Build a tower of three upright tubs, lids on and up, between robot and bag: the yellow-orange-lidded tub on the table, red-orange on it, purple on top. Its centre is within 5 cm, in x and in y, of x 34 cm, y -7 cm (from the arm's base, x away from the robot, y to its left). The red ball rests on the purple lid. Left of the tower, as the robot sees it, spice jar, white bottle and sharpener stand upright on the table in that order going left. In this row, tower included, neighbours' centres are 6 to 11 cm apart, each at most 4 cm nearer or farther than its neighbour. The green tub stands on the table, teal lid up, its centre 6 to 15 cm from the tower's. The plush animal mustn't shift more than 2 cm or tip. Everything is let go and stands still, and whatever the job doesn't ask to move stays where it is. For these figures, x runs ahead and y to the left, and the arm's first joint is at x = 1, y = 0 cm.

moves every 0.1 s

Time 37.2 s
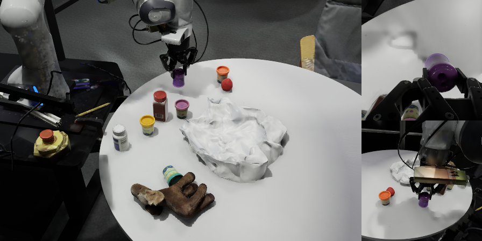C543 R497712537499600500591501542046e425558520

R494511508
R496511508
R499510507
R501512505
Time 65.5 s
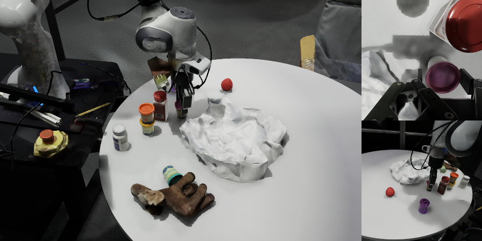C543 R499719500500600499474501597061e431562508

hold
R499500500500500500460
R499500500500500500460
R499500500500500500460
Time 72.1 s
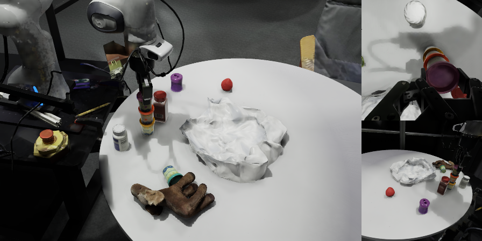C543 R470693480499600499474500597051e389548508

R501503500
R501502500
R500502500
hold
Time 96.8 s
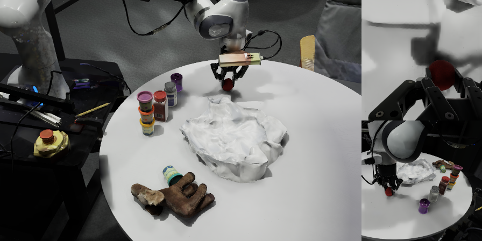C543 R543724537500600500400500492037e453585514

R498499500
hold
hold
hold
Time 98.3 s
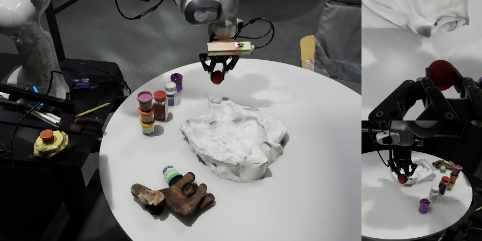C543 R530706524498600498400498493037e439568510

R461482480503499499490
R460481476503499498490
R468483480503499497490
R468482478502499497490
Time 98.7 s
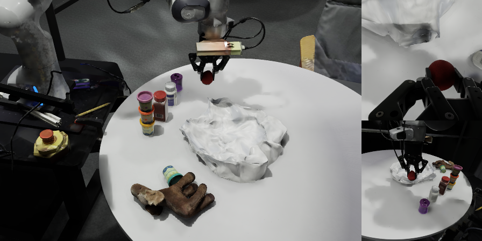C543 R520702518497600498400497493037e431562508

R466481478502499497490
R463479476502499497490
R470483481502499497490
R469482479502499496490
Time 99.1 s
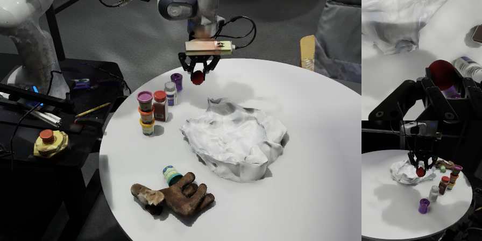C543 R512697511497600499400497493037e422557508

R467481478502499496490
R464479474501499496490
R471483478501499496490
R470482477501499497490
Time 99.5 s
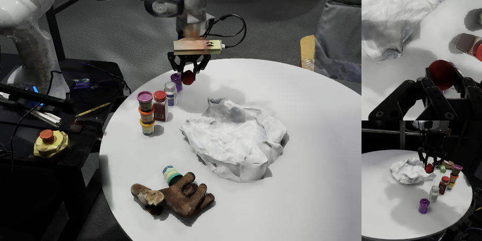C543 R503692505497600500400497492037e413553509

R468481476501499497490
R464480472501499497490
R469483477
R466481475
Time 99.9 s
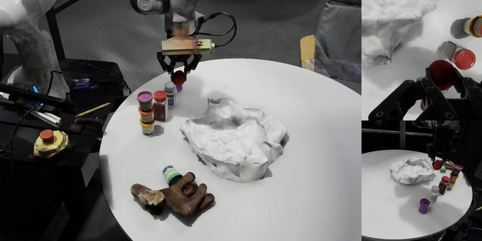C543 R496688499499600500400499492037e404550510

R464480475
R461478472
R469482477
R467482476
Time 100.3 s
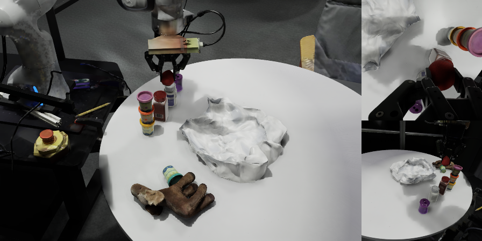C543 R487683492499600500400499492037e394548513

R465483475
R464484473
R469486477
R472492480
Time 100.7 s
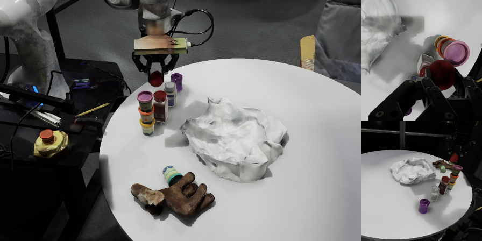C543 R478679485499600500400499492037e385547515

R475498483
R478503485
R480504486
R484504487
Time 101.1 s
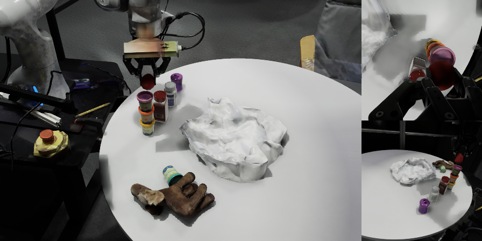C543 R472679482498600501400498492037e381547515

R489502489
R493504491
R496506492
R498509493499499497490
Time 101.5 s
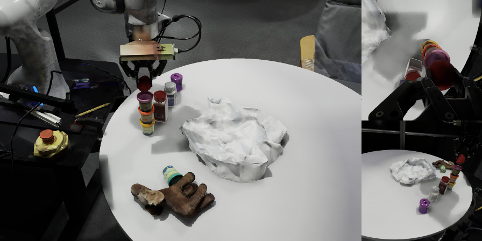C543 R470680481498600501400498492037e381547516

R499511493499499497490
R500510492499499497490
R501509492
R502507492
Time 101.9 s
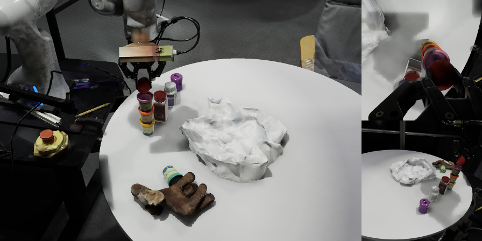C543 R470681481498600501400498492037e381547515

R502506492
R502505492
R502505492
R501504493
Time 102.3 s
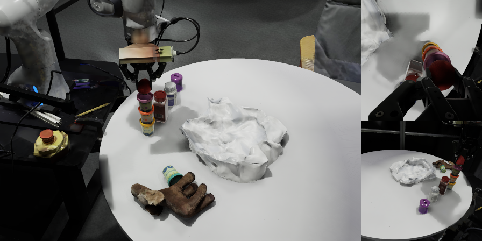C543 R470682480500600500400500492037e381547515

R500503495
R500502498
hold
hold
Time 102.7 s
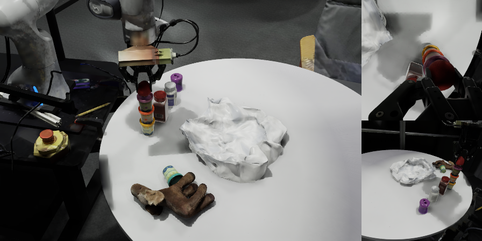C543 R470683479500600500400500491037e382547515

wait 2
R501502502
R502504502
R502506503
R502507503
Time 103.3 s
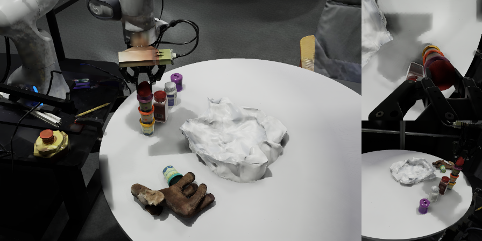C543 R470684479501600500400501491037e383547515

R502508503
R502506503
R502504503
R501502503
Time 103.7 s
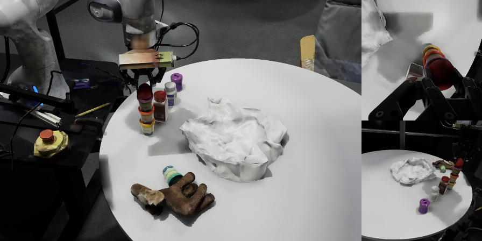C543 R470685479500600500400500491037e384547514

R501501503
R502500503
R502500503
R501500503
R501500502
hold
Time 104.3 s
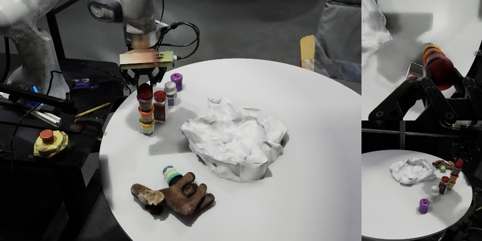C543 R471686479500600500400500491037e385547514

hold
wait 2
R501500500500501500525
R501500500500501500525
R500500500500500500525
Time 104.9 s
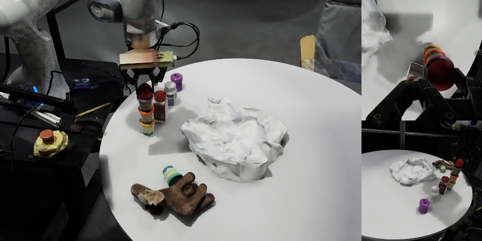C543 R471686480500600500400500491049e385547514

R500500500500500500517
R500500500500500500508
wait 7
R500489497501499501500
R500479493503498501500
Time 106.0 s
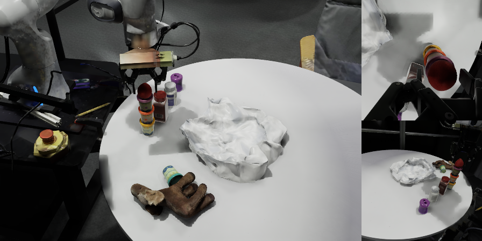C543 R471685479500600500400500491062e385547514

R500482479507496502500
R498487466510493503500
R497494456513491504500
R498500465511493504500
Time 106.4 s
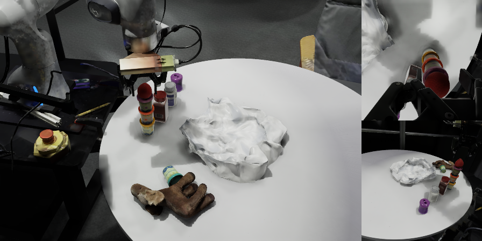C543 R471681471499600507401500487062e386547511

R501509465511492505511
R502515464512491506511
R503519459514490506508
R502516465512492505500
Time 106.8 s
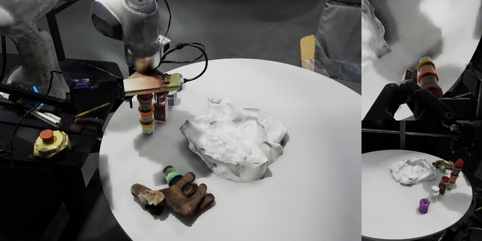C543 R471685461495598517402498480073e396549504

R506517462512492505500
R510518463513491505500
R514518460514490505500
R512515466512492504500
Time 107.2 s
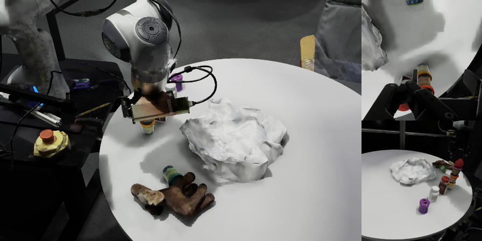C543 R474690451490596526404497473073e409553496

R516517465513492504500
R519517466514492504500
R523518463515491504500
R519514468512493503500e533534459
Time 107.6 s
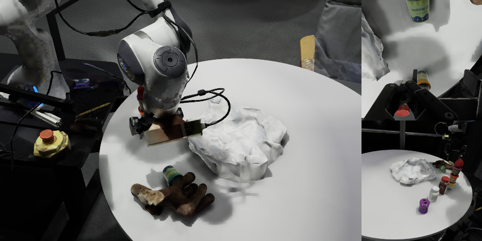C543 R478695442484593534406496467073e421561487

R521515468513492503500e529539454
R521514472513492502500
R520511471512492503500
R517510472511492503500
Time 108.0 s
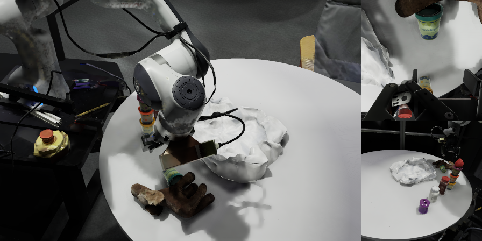C543 R485700435481588543407498462073e428571476

R514508475509492503500e511539460
R508504481507494502500e502528466
R505501483506495502500
R503498484506496502500
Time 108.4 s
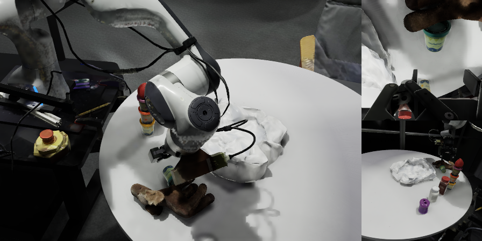C543 R489704431478585547409500458073e431579468

R503497486505497503500
R503498487505496502500e496521476
R502499487504496502500e493521474
R501499487504497502500
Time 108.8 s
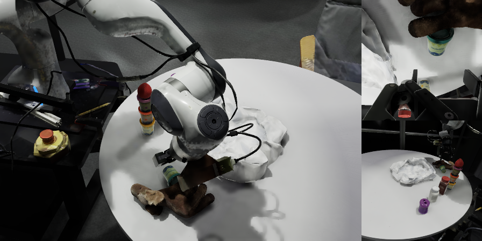C543 R491705429476584549411500455073e431584464

R500499486504498502500
R498497488503498502500
R497496491503498503500e496513486
R496495494502498503500e495509489
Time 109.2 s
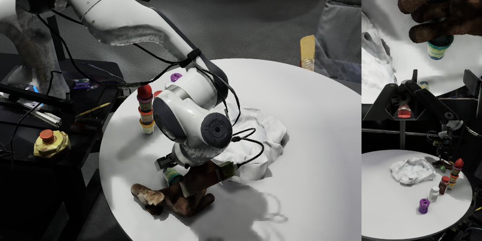C543 R492706428475583550411501454073e431587460

R495494494
R494494494
R493494494
R495495495
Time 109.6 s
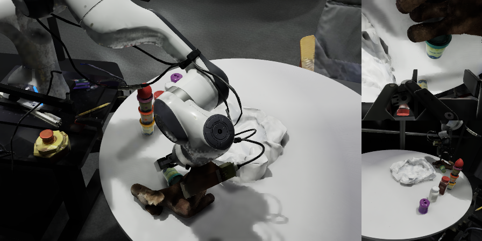C543 R492705427474582551411500454073e430589458

R497497497
hold
hold
hold
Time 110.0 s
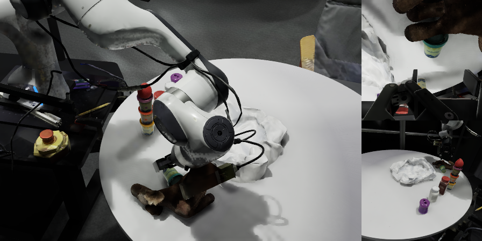C543 R491704426473582551411500454073e429589458

hold
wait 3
R498509505
R496519510500498500500
R496530512
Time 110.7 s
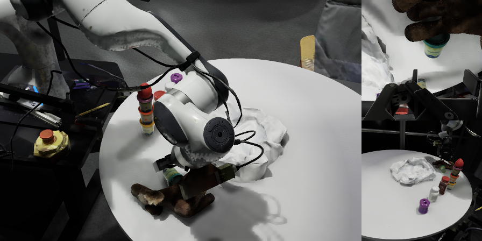C543 R491706427472581552412500453073e430590457

R496535512499497499500e495510489
R498535510499497498500e493511487
R499530508499498498500
R499523505
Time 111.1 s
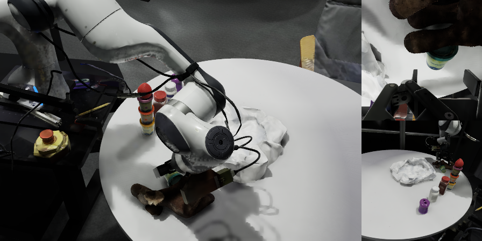C543 R490715430470581551413499450073e429594454

R499518504
R500515503e488506488
R500513503e486507486
R500513502
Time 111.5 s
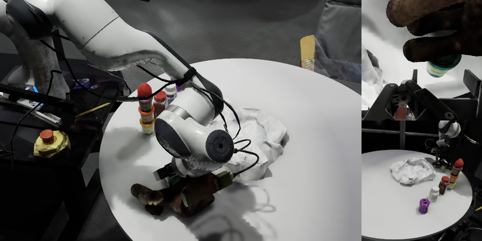C543 R489719431469581550414498450073e428597452

R500514501
R500514502
R502511503499500498478e493506493
R503508504499500498478e494504494
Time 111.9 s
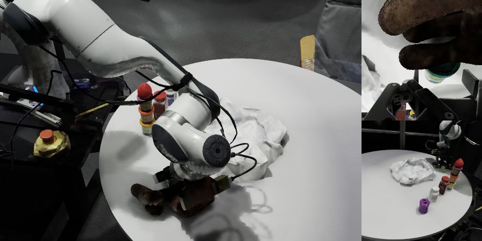C543 R489721430470581550413499450064e426599450

R503505503499500498482
R502505502500500498492
R502504502
R502504502
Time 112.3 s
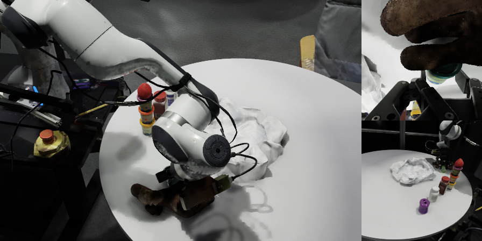C543 R489722431470581550413499450051e425599449

R502504502
R500503502
R499502502
R498500501
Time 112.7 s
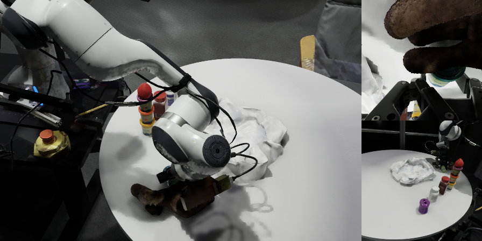C543 R490723431471581550413500450051e425600449

hold
R499499500500500500460
R499499500499500500460
R499499500499500500460
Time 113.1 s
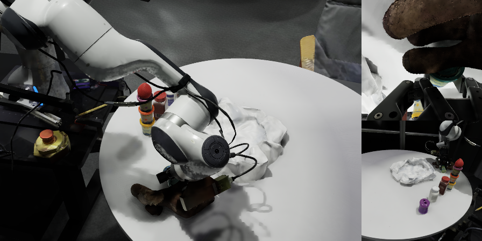C543 R490723431471581550413500450042e425600448

R499499500499500500460
R499499500499500500460
R499499500500500500460
hold
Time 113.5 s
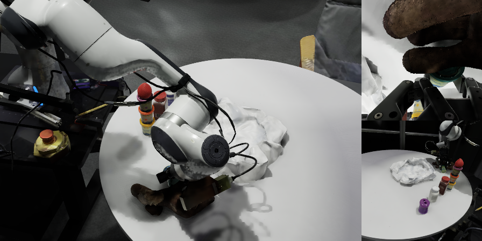C543 R490723431472582550413500450042e424599449

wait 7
R496490505
R492481510
R489478512495505503490
R489478514491511505490e483465510
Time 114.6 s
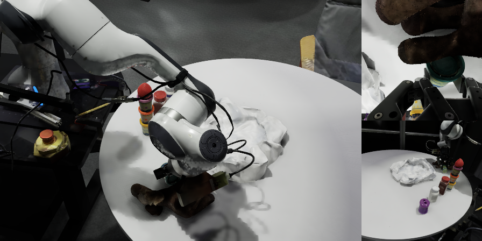C543 R487720432471582549412498452042e423595450

R489481514488516507490e485463513
R488485513486518508490
R486490510484518509490
R486492510483519510490
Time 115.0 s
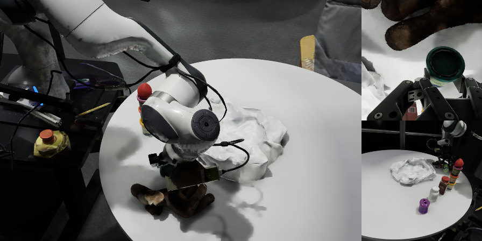C543 R485716436472586543406485469042e420586453

R486493508483519511490
R486493506482519511490
R487494504482518511490
R488494504481518511490
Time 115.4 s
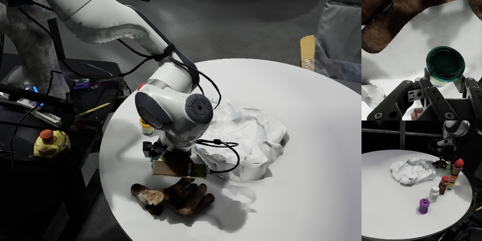C543 R480715439471589536404472492042e419579459

R488494504481518511490
R489494504481518510490
R489495503481518510490
R490495503481519510490
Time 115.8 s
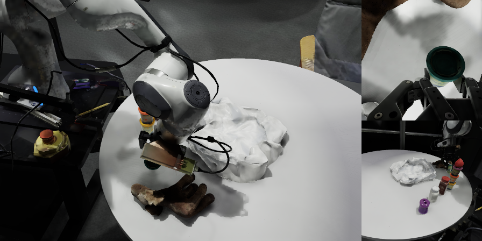C543 R476715441467590527409462516042e420574464

R490495502481519510490
R491496502481519510490
R491496502481518510490
R491496502482518510490
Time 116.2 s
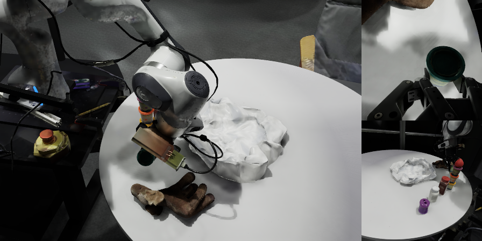C543 R472715443461590520419456540042e422571469

R492497502482518510490
R492497501481518510490
R492497501481518510490
R492497502481518510490
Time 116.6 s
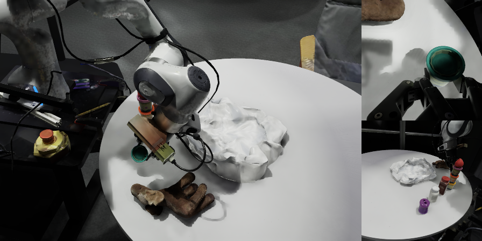C543 R468715444455588513434457561042e424570473

R491496502482519511490
R490496502482519511490
R490495501482519512490
R490495501482518512490
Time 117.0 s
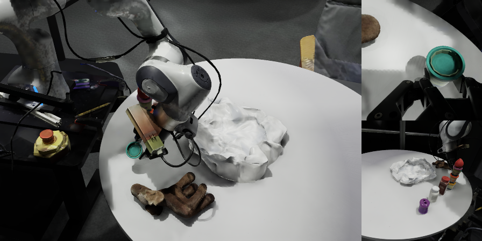C543 R464716446449585509452463580042e426570475

R491496501482518512490
R491497502482518512490
R491499502482518512490
R492501501482518513490
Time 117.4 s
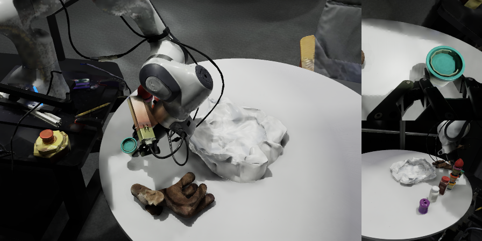C543 R460715448441581507473473592042e429570478

R492504501482518513490
R493506500482519513490
R496508499482519513490
R498508498482519513490
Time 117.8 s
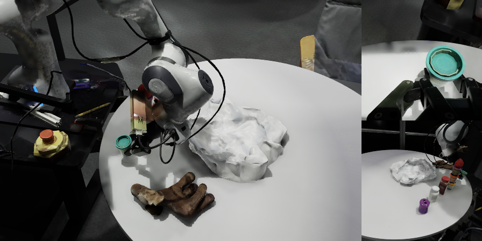C543 R456716450434575506494486599042e432572478

R500511498485515511490
R502513498488511509490
R504513498491508508490
R505510497494506506490
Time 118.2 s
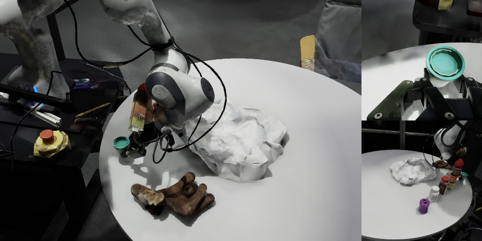C543 R453719451430571507506497600042e435575478

R507509496496504505490
R508509496497502504490e516515501
R509510496498501503490e516515502
R509511498498501503490
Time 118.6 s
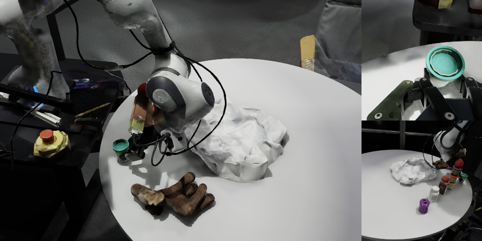C543 R453721450429570506508499600042e437577478

R511510499
R511508499
R511506499
R511505499
